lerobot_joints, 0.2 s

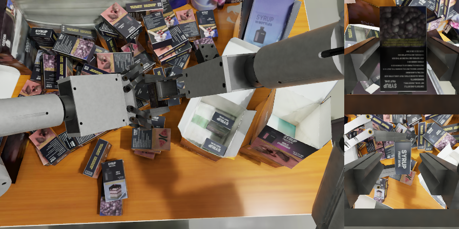R joints 147 -99 -70 -84 8 117 4, 534 -107 269, 24 40 -89, 25 -91 -34, 47. L joints 43 107 -67 -73 -21 67 -144, 548 -74 200, 34 -66 -67, 93 15 33, 51. Camera 353 -82 728, 28 -3 -96, -2 -100 2
{"right_j1.pos": 147.0, "right_j2.pos": -99.4, "right_j3.pos": -70.5, "right_j4.pos": -83.8, "right_j5.pos": 7.6, "right_j6.pos": 116.6, "right_j7.pos": 4.2, "right_grip.pos": 63, "left_j1.pos": 43.5, "left_j2.pos": 107.0, "left_j3.pos": -67.3, "left_j4.pos": -72.8, "left_j5.pos": -20.8, "left_j6.pos": 67.3, "left_j7.pos": -143.6, "left_grip.pos": 69}

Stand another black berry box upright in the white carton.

{"right_j1.pos": 146.4, "right_j2.pos": -99.4, "right_j3.pos": -70.6, "right_j4.pos": -83.2, "right_j5.pos": 7.7, "right_j6.pos": 115.8, "right_j7.pos": 4.0, "right_grip.pos": 66, "left_j1.pos": 43.5, "left_j2.pos": 107.0, "left_j3.pos": -67.3, "left_j4.pos": -72.8, "left_j5.pos": -20.8, "left_j6.pos": 67.3, "left_j7.pos": -143.6, "left_grip.pos": 59}
